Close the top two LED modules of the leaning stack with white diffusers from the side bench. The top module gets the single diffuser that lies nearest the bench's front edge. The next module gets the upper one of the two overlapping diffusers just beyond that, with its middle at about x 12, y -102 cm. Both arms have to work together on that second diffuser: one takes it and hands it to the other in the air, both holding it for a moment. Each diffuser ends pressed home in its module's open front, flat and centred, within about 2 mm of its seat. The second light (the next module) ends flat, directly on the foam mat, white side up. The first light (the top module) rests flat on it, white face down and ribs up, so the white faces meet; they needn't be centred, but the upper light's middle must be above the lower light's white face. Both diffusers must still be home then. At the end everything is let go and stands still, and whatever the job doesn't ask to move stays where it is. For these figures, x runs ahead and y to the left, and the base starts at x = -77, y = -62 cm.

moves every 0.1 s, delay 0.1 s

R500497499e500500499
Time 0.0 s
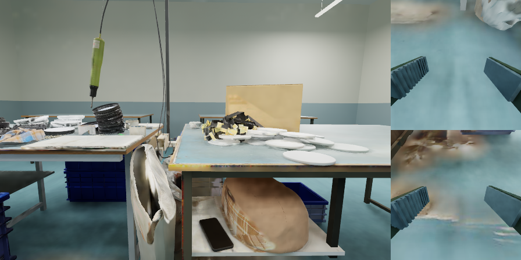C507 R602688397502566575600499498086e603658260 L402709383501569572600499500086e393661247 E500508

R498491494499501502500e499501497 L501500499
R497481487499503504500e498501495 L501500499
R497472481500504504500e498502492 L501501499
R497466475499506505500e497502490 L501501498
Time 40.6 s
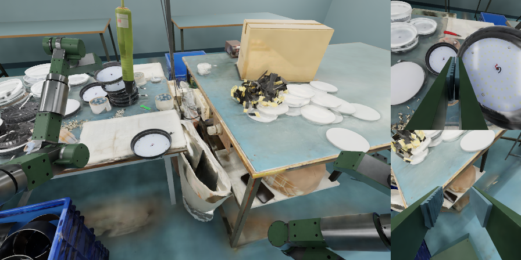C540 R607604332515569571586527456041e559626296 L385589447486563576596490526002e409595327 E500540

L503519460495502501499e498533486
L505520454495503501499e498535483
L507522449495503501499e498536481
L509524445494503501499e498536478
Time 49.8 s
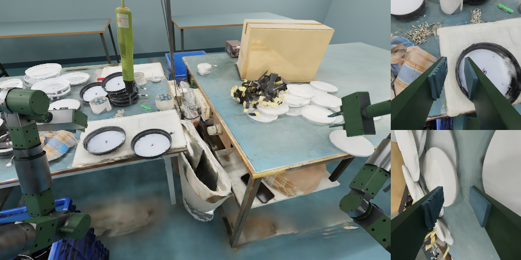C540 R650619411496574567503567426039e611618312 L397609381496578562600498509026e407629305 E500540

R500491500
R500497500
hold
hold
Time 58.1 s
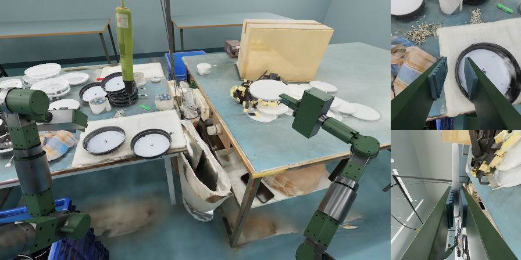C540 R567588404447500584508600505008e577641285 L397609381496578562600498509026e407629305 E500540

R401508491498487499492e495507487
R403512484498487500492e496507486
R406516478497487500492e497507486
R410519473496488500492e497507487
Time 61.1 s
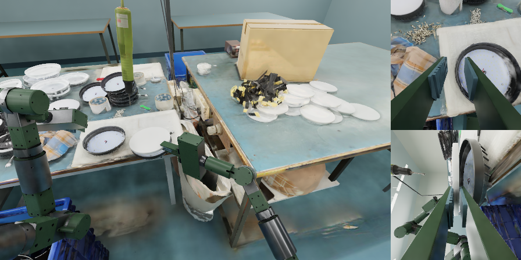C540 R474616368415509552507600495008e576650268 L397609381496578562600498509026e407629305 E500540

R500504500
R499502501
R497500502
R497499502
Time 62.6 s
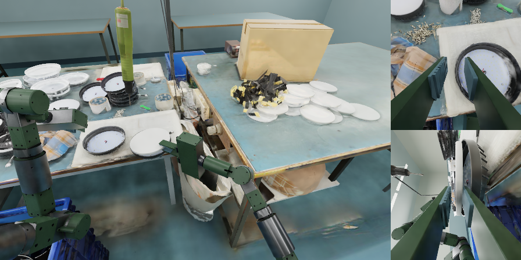C540 R473617370415509552508600495015e576649269 L397609381496578562600498509026e407629305 E500540

R504499498
R508498496
R509499494
R510499494
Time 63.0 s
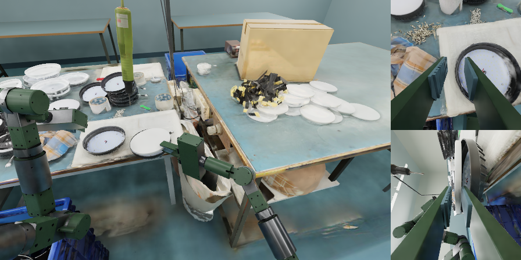C540 R475617368415509552508600495015e577650269 L397609381496578562600498509026e407629305 E500540

R509495495
R508492496
R505489497
R502487499
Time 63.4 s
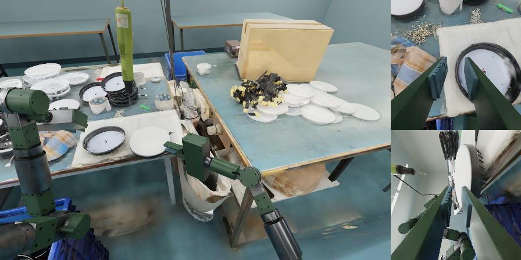C540 R478614366415509552507600495015e579651268 L397609381496578562600498509026e407629305 E500540

R501486499
R501485499
R501485499
R501487500
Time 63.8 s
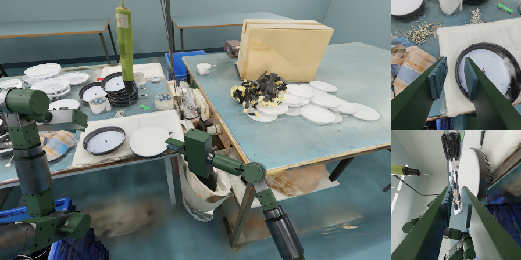C540 R480609366415510552508600495015e578650270 L397609381496578562600498509026e407629305 E500540

R500494500
hold
hold
hold
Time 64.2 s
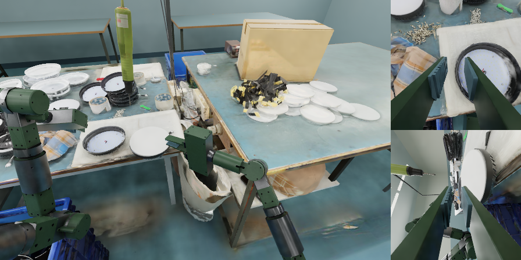C540 R479608366415510552509599494015e575647275 L397609381496578562600498509026e407629305 E500540

R493500504499499498500e495495509
R477503514494497491500e482482530
R462505523490497483500e469465551
R458501526488498479500e461450560
R465497522488500477500e460443556
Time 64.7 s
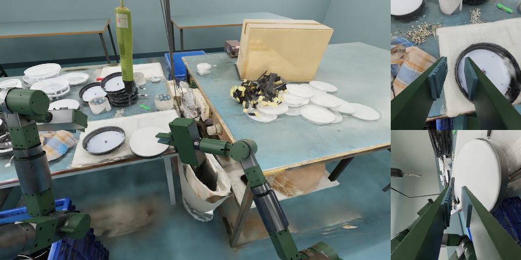C540 R466611375419536546530593480015e567637287 L397609380496578562600498509026e407629305 E500540

R476493515490502479500e465446543
R487492508495502486500e478463525
R495494502499501495500e491485509
R499498500
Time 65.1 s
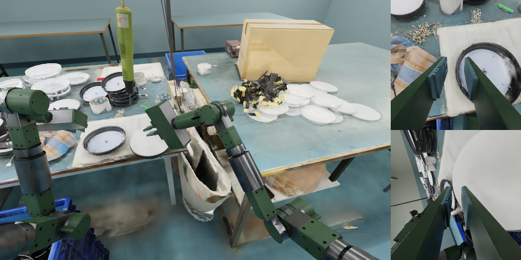C540 R458608378429556543548583471015e556621301 L396609380496578562600498509026e407629305 E500540

hold
hold
hold
R501505501500500500492
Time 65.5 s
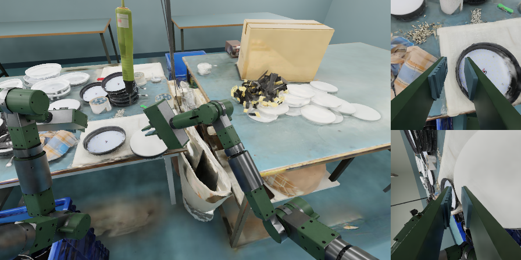C540 R458608378429556543548583471015e556621301 L397609381496578562600498509026e407629305 E500540

R503511503500500499492
R504513503
R503511503e513504503
R502512502500500500496e514504504
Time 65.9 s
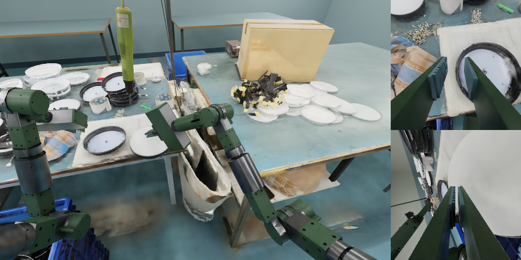C540 R460614379429556543548583471002e558623300 L397609381496578562600498509026e407629305 E500540

R503512502
R502510501
R500508500
R500507500
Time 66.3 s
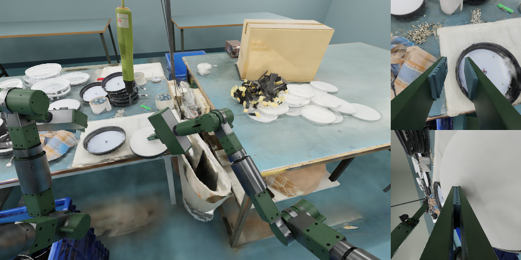C540 R460618379429556543548583471000e561624301 L397609381496578562600498509026e407629305 E500540

R500508500e509502503
R500505500e509500504
hold
R500495500
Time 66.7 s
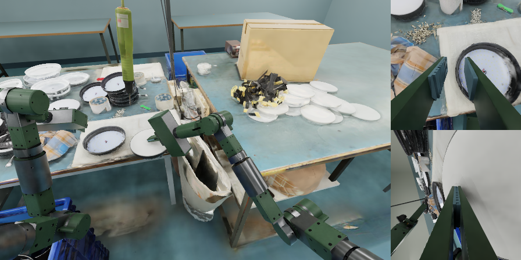C540 R460619379429556543548583471000e563624302 L397609381496578562600498509026e407629305 E500540

R501488500
R501488500
R500487500
R501486499
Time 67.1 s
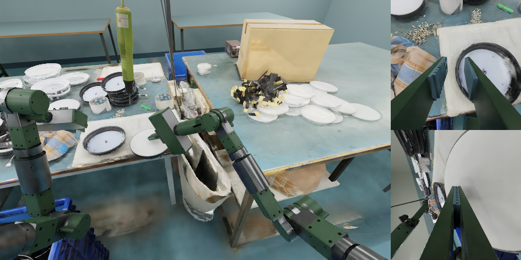C540 R461616380430557543549582470000e563623303 L397609381496578562600498509026e407629305 E500540

R501485499
R501486499
R501486499e504492508
R501491499e505495507
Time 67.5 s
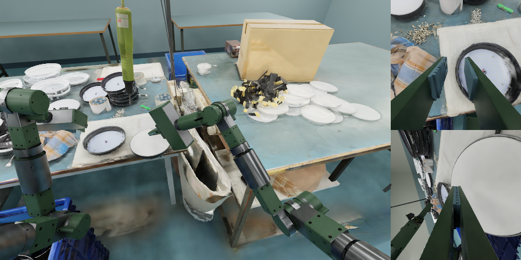C540 R461610379430557543548582470000e563621305 L397609381496578562600498509026e407629305 E500540

R501497500
R500499500
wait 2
R505498505500501501500e502501499
R520492520501506504500e505505498
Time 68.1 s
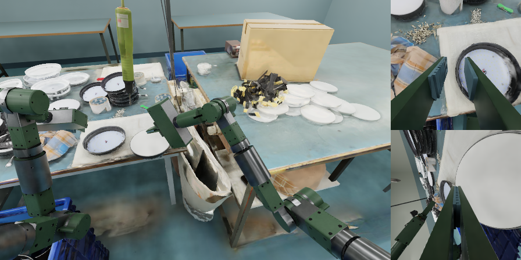C540 R463608381429555544546583470000e564621306 L396609380496578562600498509026e407629305 E500540

R542486539503512507500e511509496
R567483554504517508500e516513494
R594484564504522509500e519515492
R620488568505527509500e523517490
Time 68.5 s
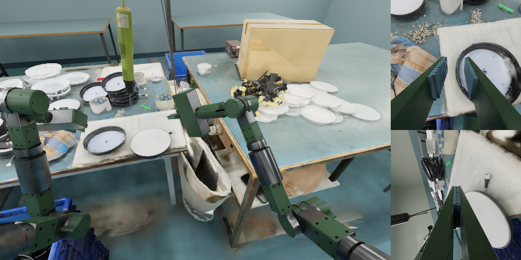C540 R497601405439543567526590465000e571626303 L397609381496578562600498509026e407629305 E500540

R645496564505531507500e526519488
R666504553504533505500e528518487
R678511536504534503500e529518485
R603508514502520500500e517510491
